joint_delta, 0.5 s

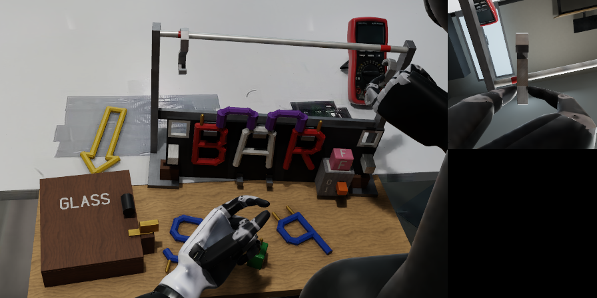R joints -31 -47 23 -21 -117 -10 -6, 495 -182 249, 99 -4 -10, 6 98 20, 11, tips -6 93 167, -6 132 175, -16 96 119, -34 97 119, -51 98 109. L joints -9 24 -35 -19 -52 -1 1, 316 27 175, -2 -77 64, 95 -22 -23, 15, tips -13 98 169, -14 141 176, 1 103 122, 22 107 121, 38 110 118. Camera -115 202 719, 70 -17 -70, -14 -98 10

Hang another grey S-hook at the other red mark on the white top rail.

R425450581523453494542489t500500500i500500500 L500500500500500500500506t500501500i500499500
